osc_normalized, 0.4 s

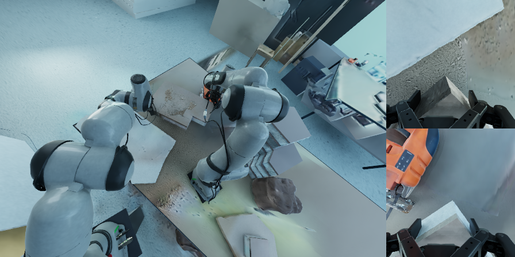R 430 -625 108, -11 9 -99, -99 -4 11, 90. L 594 -188 80, 11 -17 -98, 99 -6 12, 90. Camera 65 -2 919, 26 -42 -87, -50 -83 25

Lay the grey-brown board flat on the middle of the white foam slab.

[-0.034, 0.200, 0.031, 0.008, 0.008, -0.014, -1.00, -0.009, 0.175, 0.027, 0.005, 0.002, -0.013, -0.99]
